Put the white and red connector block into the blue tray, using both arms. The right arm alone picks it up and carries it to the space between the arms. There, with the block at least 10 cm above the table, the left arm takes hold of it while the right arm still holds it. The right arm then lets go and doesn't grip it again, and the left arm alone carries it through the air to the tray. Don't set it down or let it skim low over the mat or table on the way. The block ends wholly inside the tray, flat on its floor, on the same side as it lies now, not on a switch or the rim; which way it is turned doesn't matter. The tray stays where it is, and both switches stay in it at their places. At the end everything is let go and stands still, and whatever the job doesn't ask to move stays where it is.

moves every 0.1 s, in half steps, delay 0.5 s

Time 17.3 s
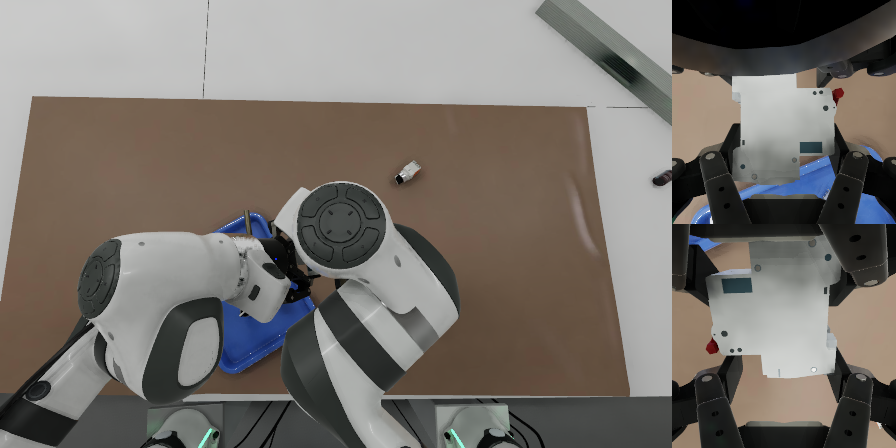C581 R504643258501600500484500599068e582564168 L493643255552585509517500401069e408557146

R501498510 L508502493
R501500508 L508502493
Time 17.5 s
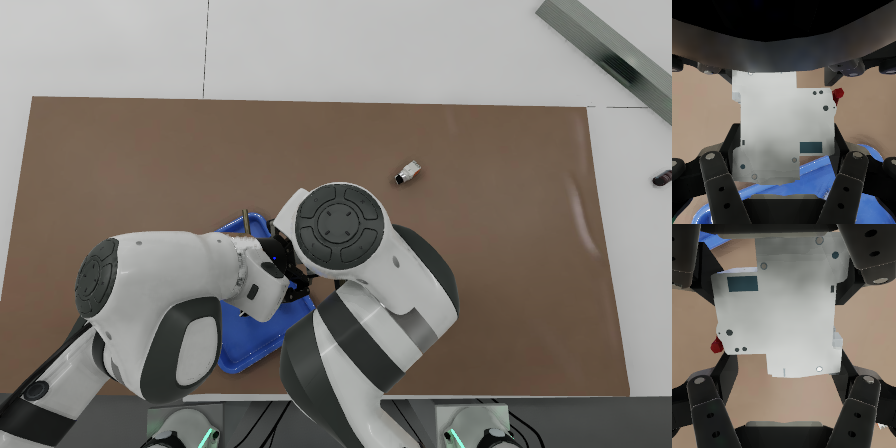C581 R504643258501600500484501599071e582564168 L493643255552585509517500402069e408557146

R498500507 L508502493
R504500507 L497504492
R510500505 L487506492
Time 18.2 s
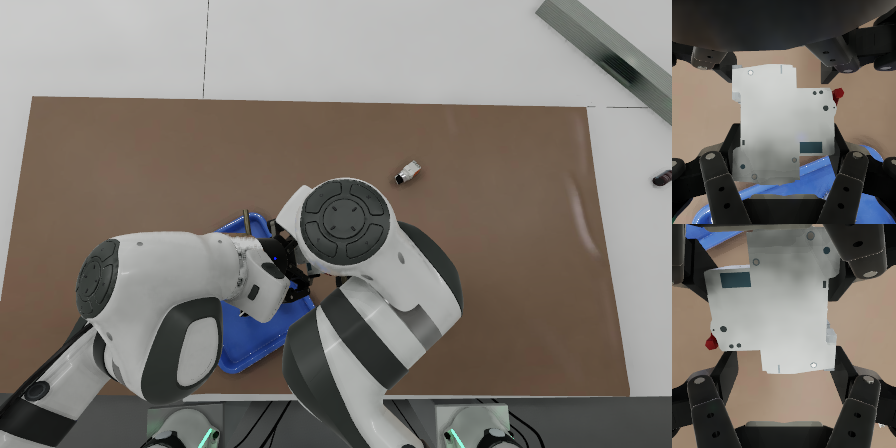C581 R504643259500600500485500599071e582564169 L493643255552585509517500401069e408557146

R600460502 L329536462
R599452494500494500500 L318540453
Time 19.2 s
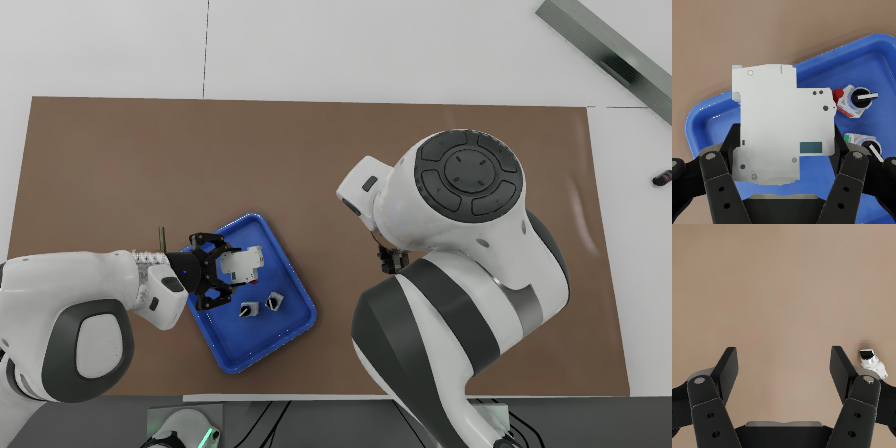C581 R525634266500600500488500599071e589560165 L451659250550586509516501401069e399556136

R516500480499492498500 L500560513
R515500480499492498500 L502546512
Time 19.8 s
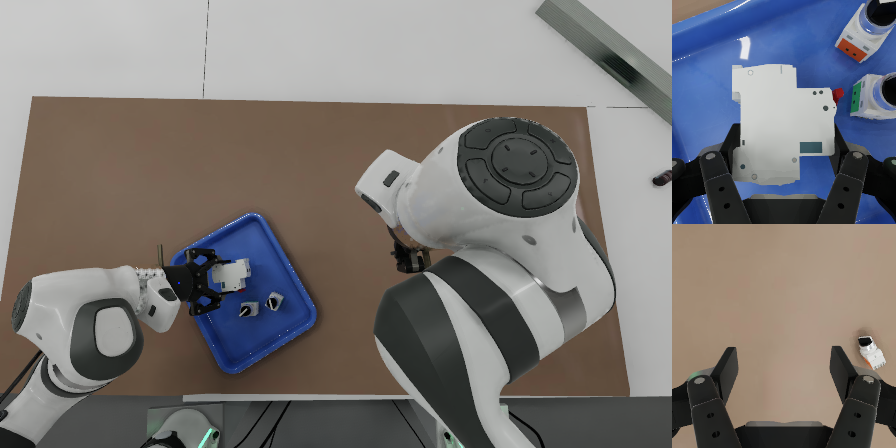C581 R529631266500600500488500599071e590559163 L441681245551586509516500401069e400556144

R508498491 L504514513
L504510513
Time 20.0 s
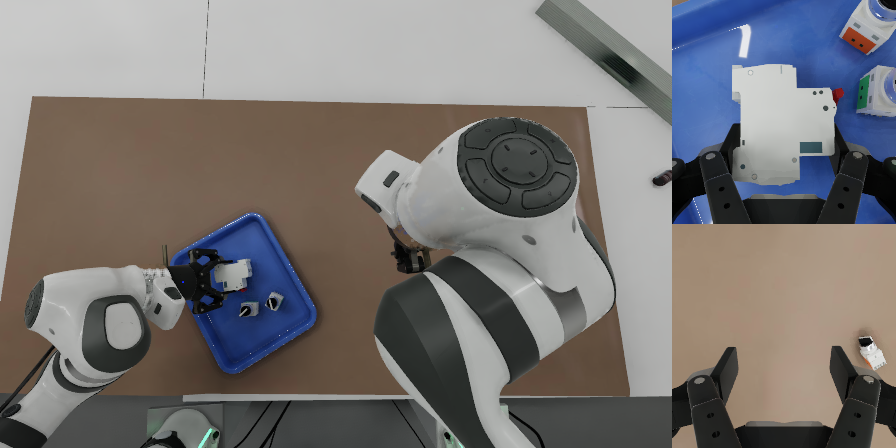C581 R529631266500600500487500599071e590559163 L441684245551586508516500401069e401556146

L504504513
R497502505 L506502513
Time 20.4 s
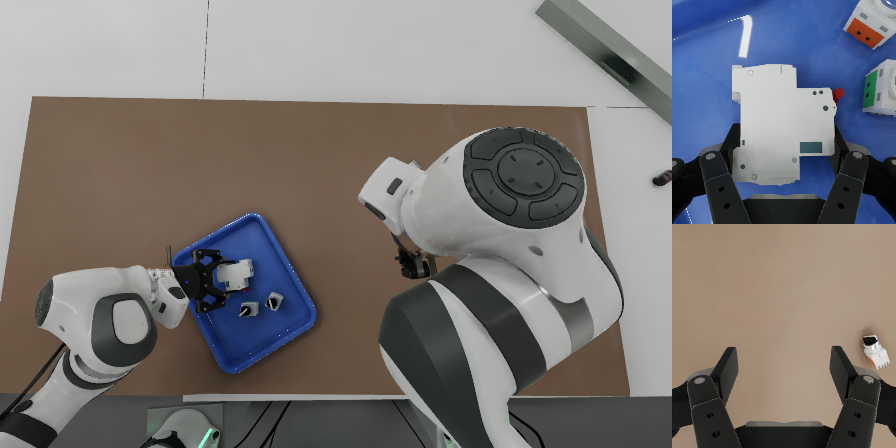C581 R531630263500600500485500599071e591558161 L441687244551586508516500401069e402557148

R496502508 L504502513
R496502506 L502502512
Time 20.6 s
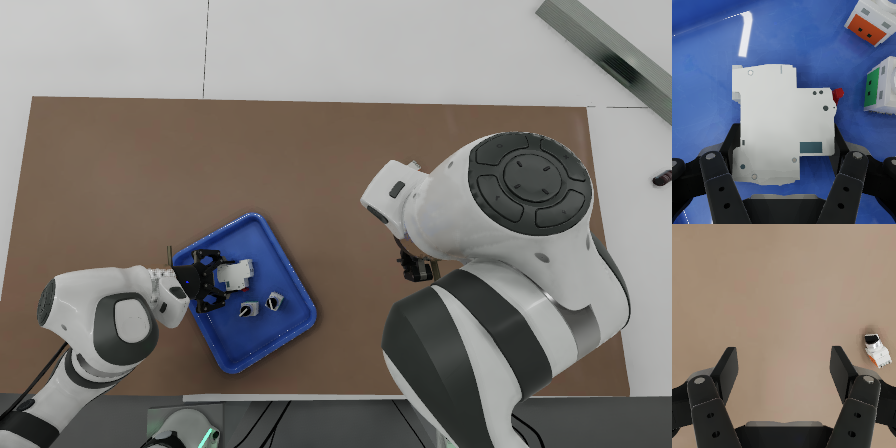C581 R532630263501600500485500599071e592558160 L441688244551586508516500401069e402557149

R496502506 L501500510
R496502506 L503500508
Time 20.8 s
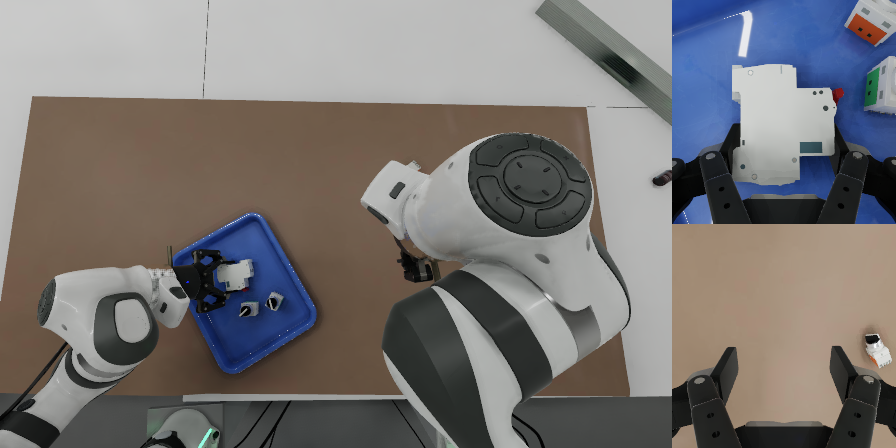C581 R532630263501600500485500599071e592558160 L441687245551586508516500401069e402557149

R496502506 L501500504
R496502506
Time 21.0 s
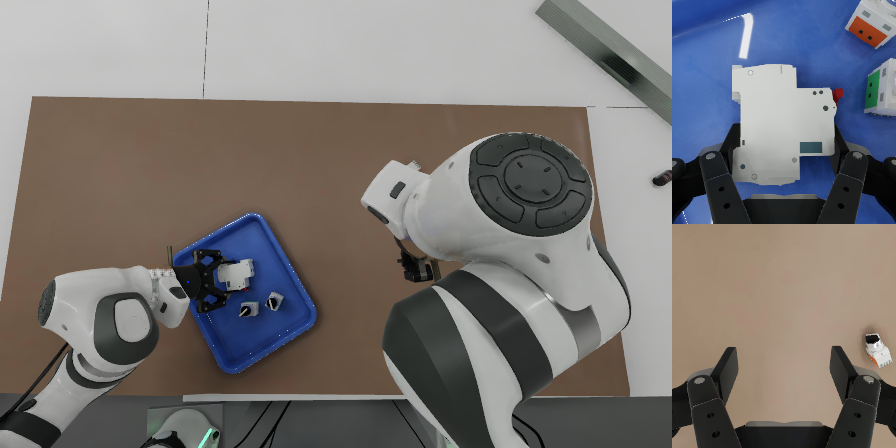C581 R532630263501600500485500599071e592558160 L441688245552585509516500401069e402557149

R496502506
R497502503
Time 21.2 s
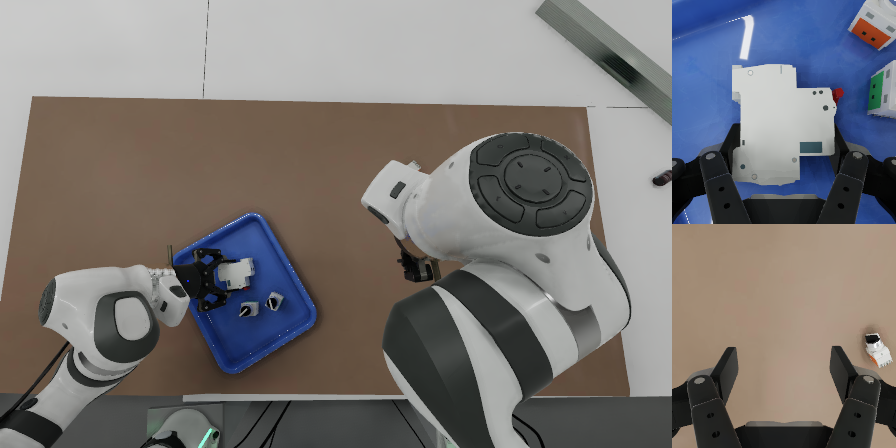C581 R532630263501600500485500599071e592558160 L441688246552585509517500401069e403557150

R497500503
R497500503
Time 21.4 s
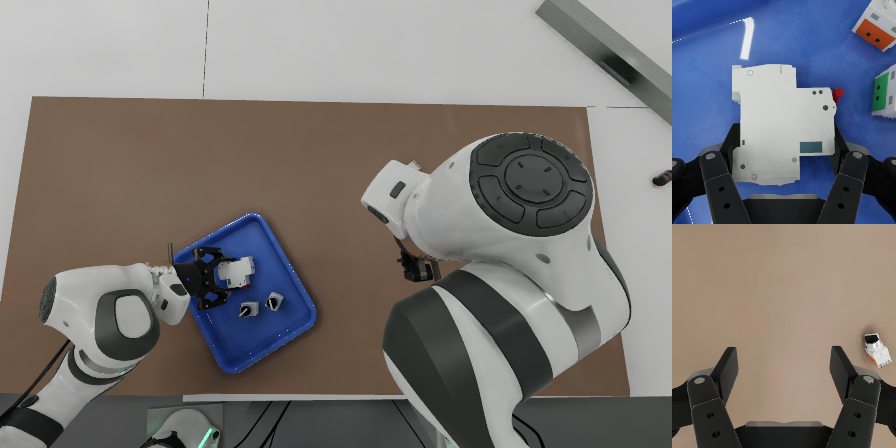C581 R532630263500600500485500599071e592558160 L441688246552585509517501401069e403557150

R497498503
R497498503
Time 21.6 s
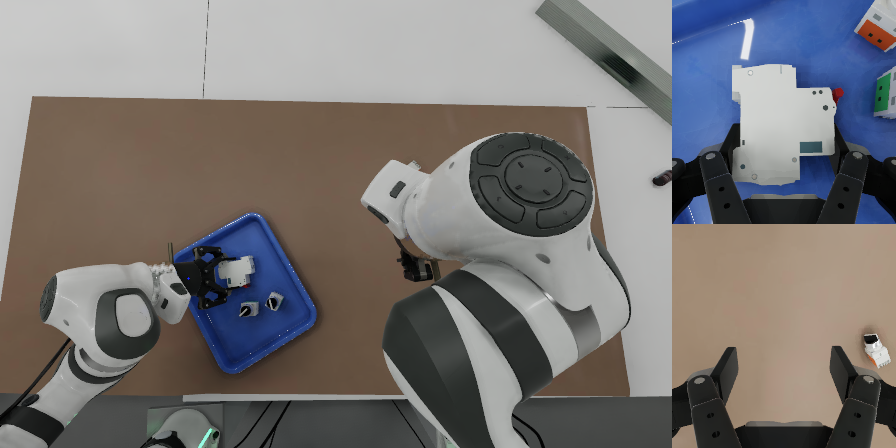C581 R531630263500600500485500599071e592558160 L441688247552585509517501401069e403557150

hold
hold
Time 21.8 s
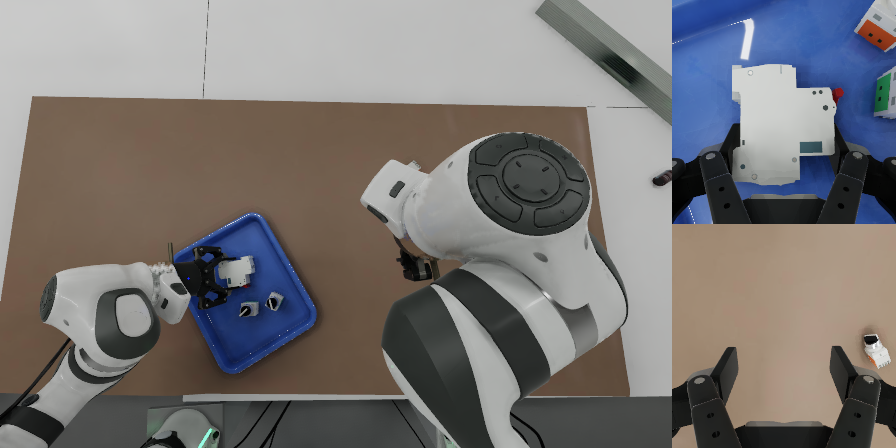C581 R531631263500600500485500599071e592558160 L441688247552585509517501401069e403557150

hold
hold
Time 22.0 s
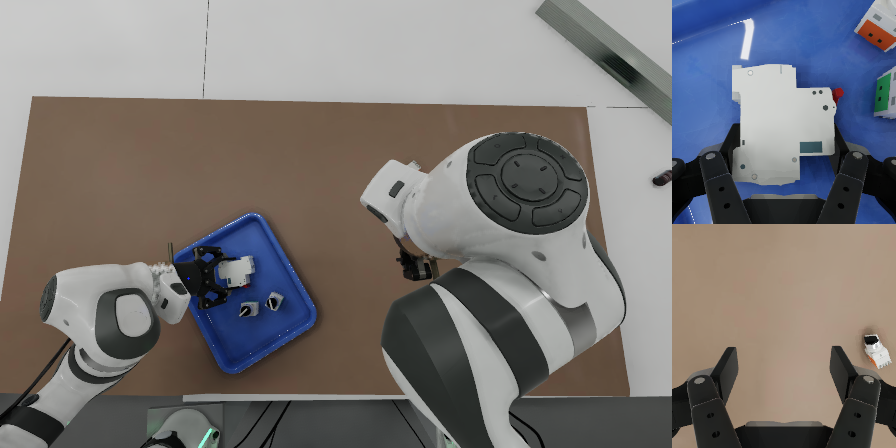C581 R531631264500600500485500599071e591558160 L441688247552585509517501401069e403557150

hold
hold
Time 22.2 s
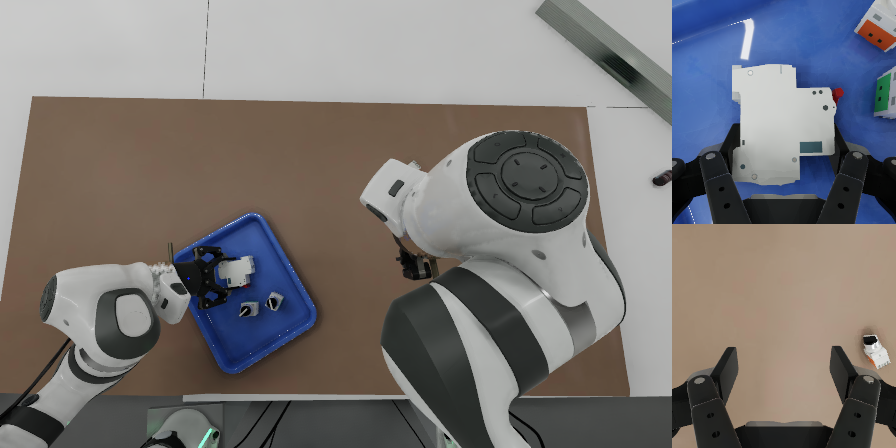C581 R531631264500600500485500599071e591558161 L441688247552585509517501401069e403557150

hold
L499500498500502500519
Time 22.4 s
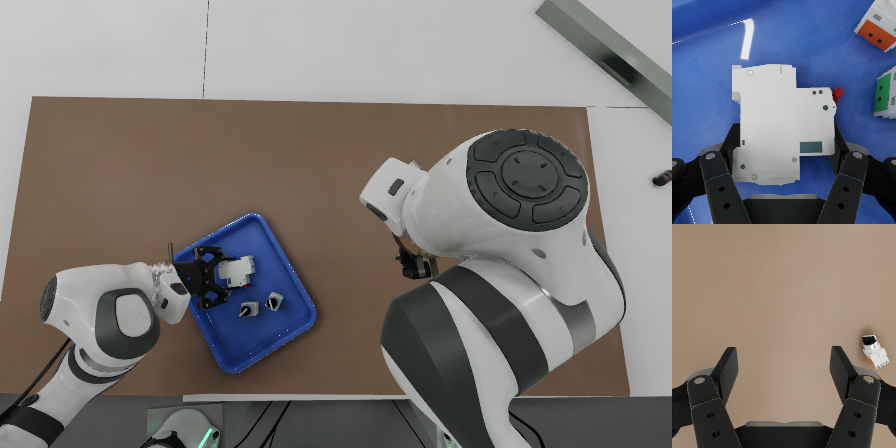C581 R531631264500600500485500599071e591558161 L441688247552585509517501401069e403557150

L499500498500502500519
L499500498500500500519
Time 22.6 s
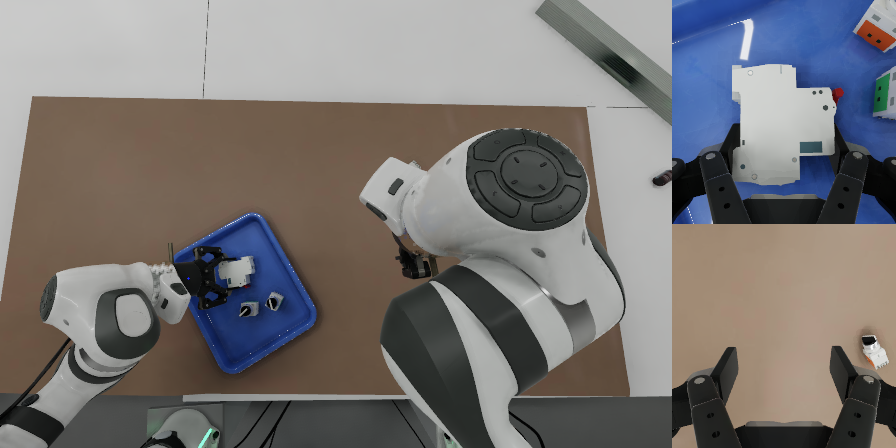C581 R531631264500600500485500599071e591558161 L441688246552585509517500401069e403557150

L497500499500500500515
hold
hold
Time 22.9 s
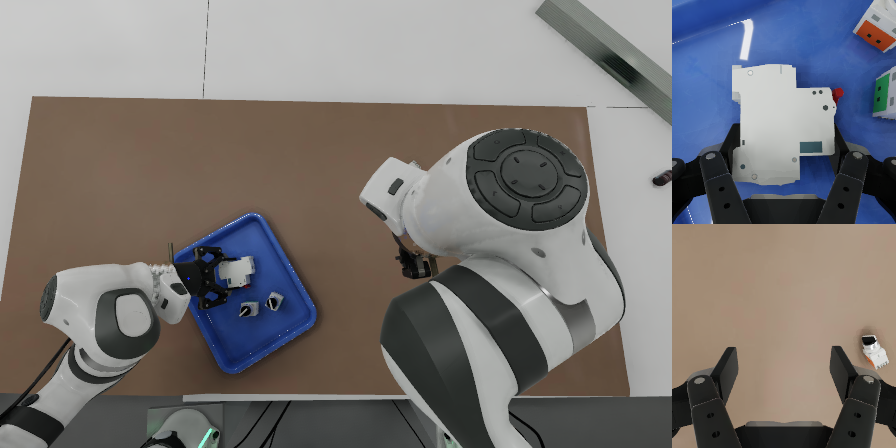C581 R531631264500600500485500599071e591558161 L441688246552585509516500401069e403557150

hold
hold
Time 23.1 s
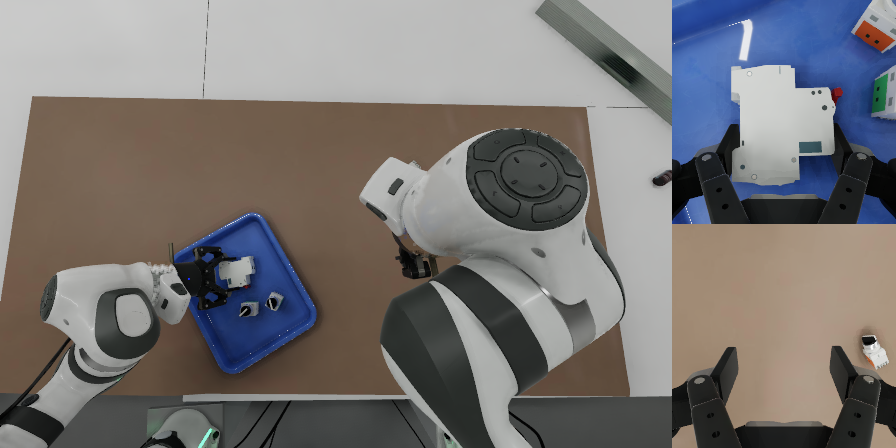C581 R531631264500600500485500599071e591558161 L442688246552585508516500401086e403557150

hold
hold
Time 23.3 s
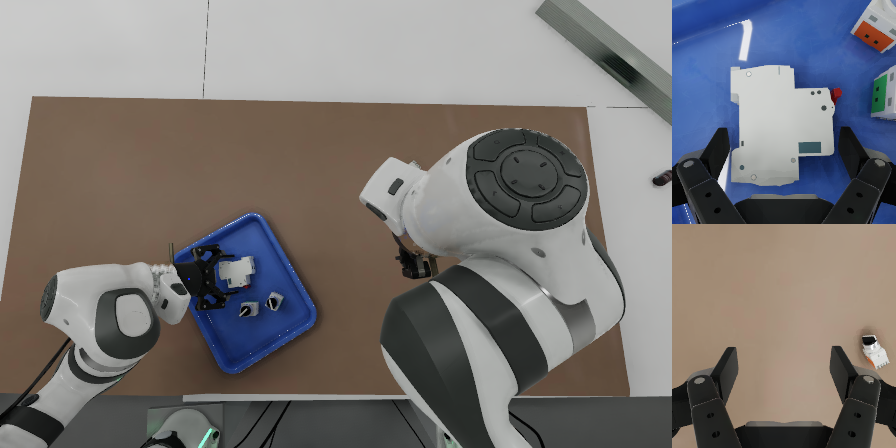C581 R531631264500600500485500599071e591558161 L441688246552585509516500401087e403557150

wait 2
L498490501
L500480500
L497448499
L493418498
L479384494
L465364489
L450368483
L442380479
L444406479
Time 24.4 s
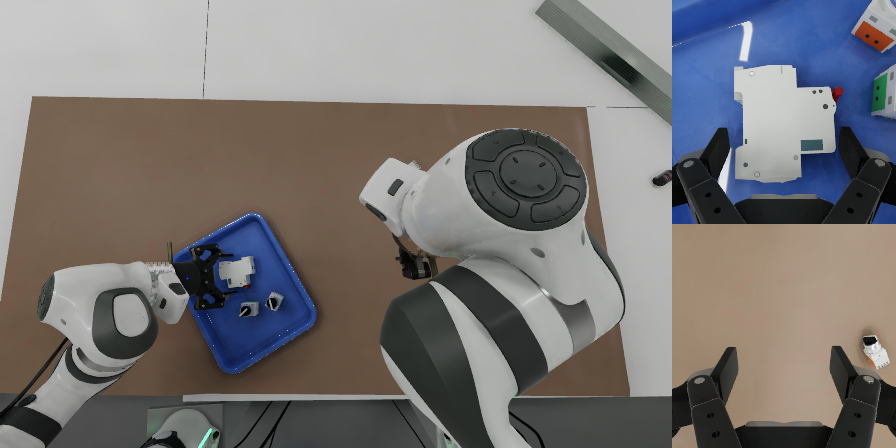C581 R531631264500600500485500599071e591558161 L441685247552585508515500401087e402557148

L451428480
L466452486497496503500
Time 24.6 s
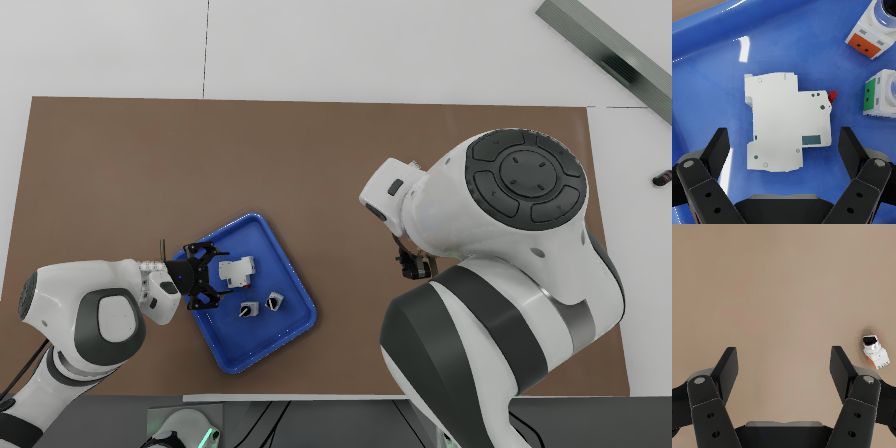C581 R531631264500600500485500599071e591558161 L440679247553585508514500401087e400556145

L475468489496496506500
L485482492496496506500
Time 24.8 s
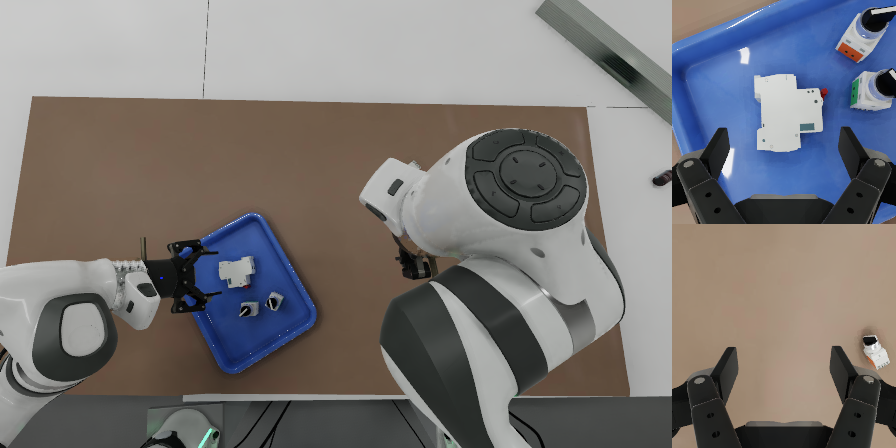C581 R531631264500600500485500599071e591558161 L436669247553584508514501401087e398556138

L492488494496496506500
L494492496496496506500
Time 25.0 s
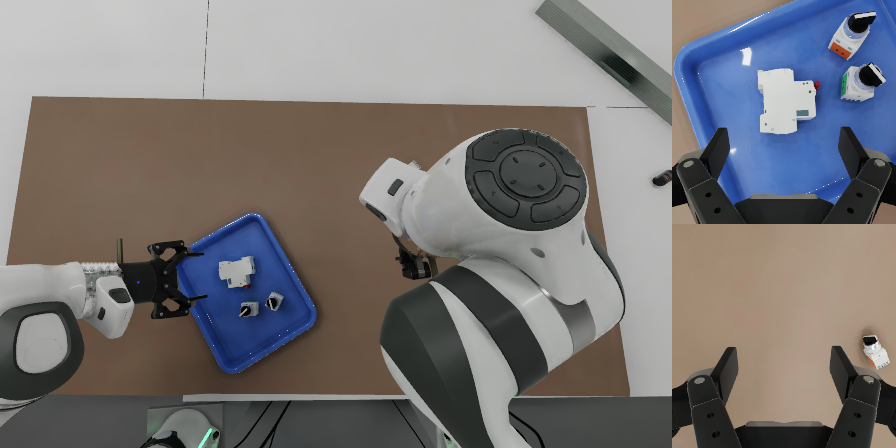C581 R531631264500600500485500599071e591558161 L431660245554584509515501401087e396556131

L494492496496496506500
L494492496496496506500
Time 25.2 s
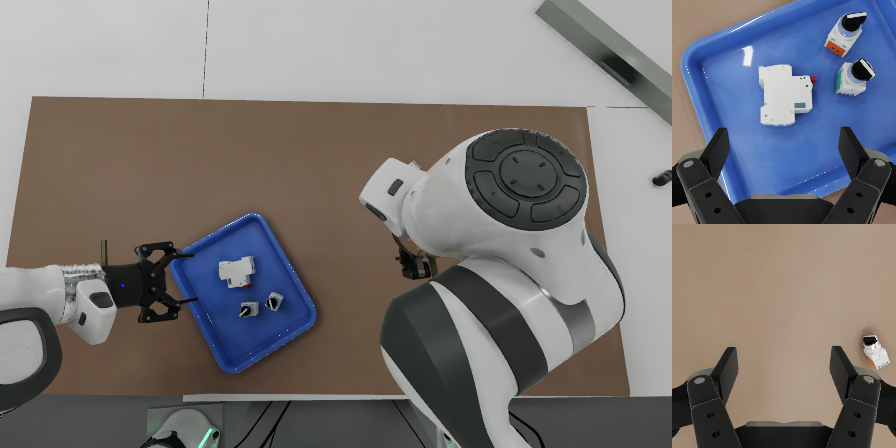C581 R531631264500600500485500599071e591558161 L429658245554583509515501401087e395556129

L496492495497498505500
L497492497
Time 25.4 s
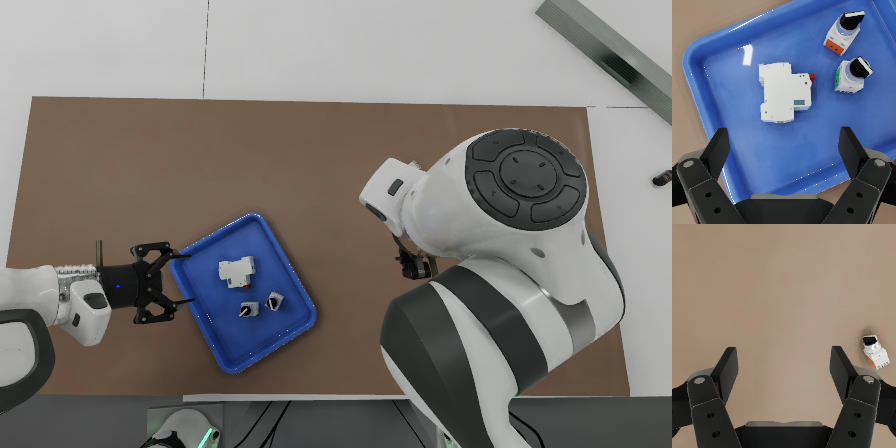C581 R531631264500600500485500599071e591558161 L429657245554584509515501401087e395556128

L501492496
L501496497
L503498497
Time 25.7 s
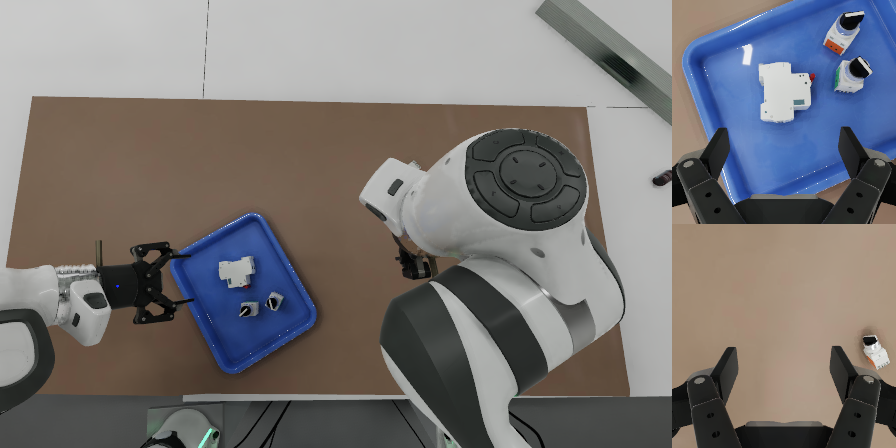C581 R531631264500600500485500599071e591558161 L428658244553584509515501401087e395556128

L504500499
L504502499
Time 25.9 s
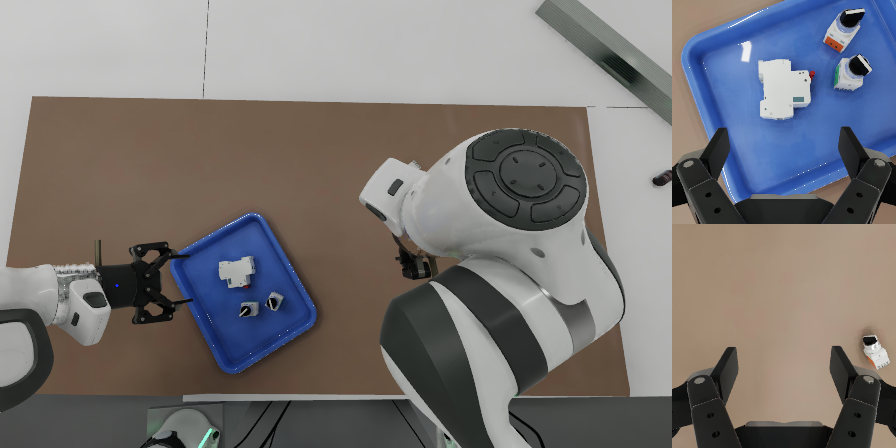C581 R531631264500600500485500599071e591558161 L428657244553585508515500401087e395556128

L504504499
L504504499
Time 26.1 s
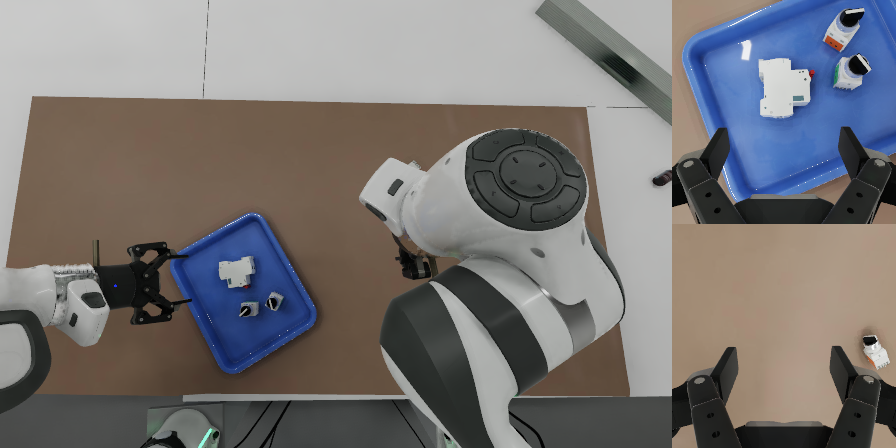C581 R531631264500600500485500599071e591558161 L428657244552585508516500401087e395556127

L504504499
L504504499
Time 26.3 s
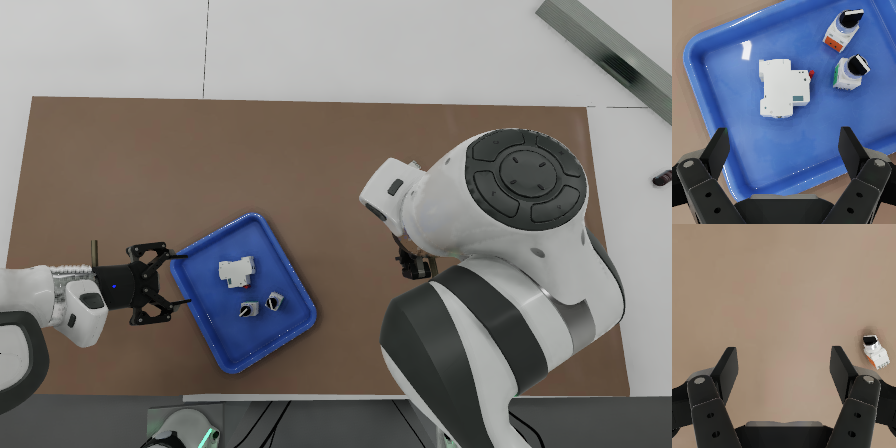C581 R531631264500600500485500599071e591558161 L428656244552585509516500401087e395556127

hold
hold
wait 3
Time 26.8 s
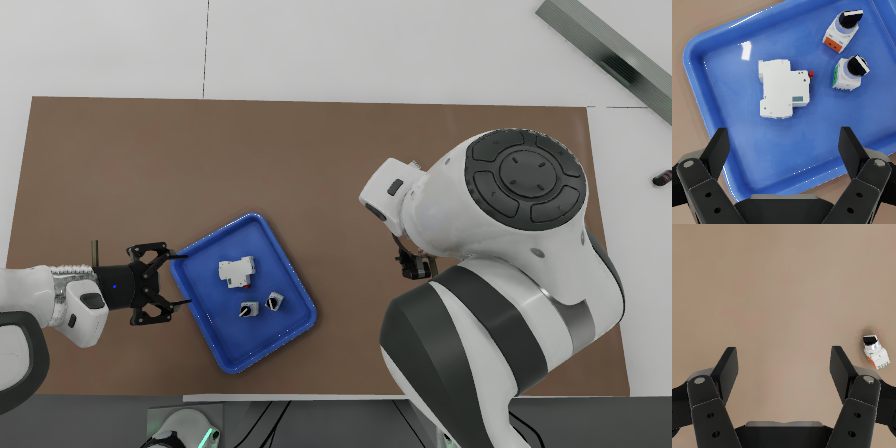C581 R531631264500600500485500599071e591558161 L428656244552585508516500401087e394556127

hold
hold
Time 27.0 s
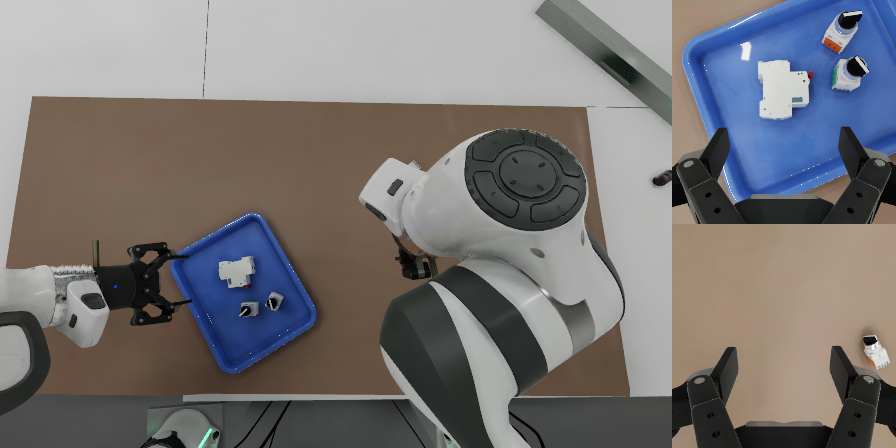C581 R531631264500600500485500599071e591558161 L428656244552585508515500401087e394556127

hold
hold
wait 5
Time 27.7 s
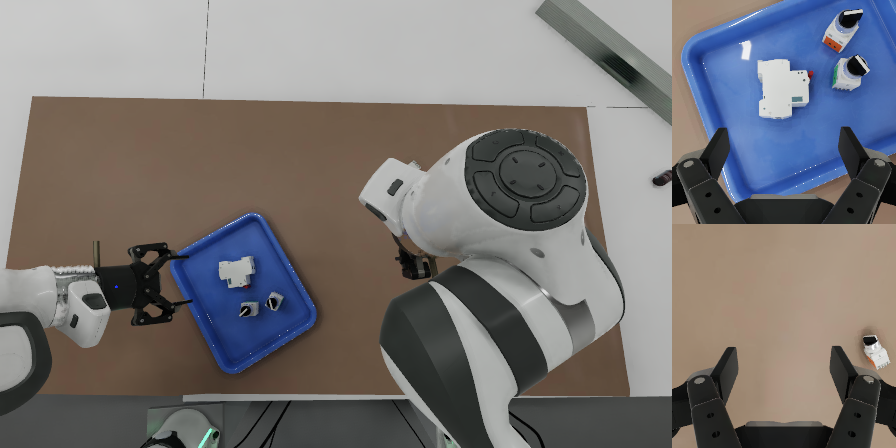C581 R531631264500600500485500599071e591558161 L428657244552585508516500401087e394556127

done
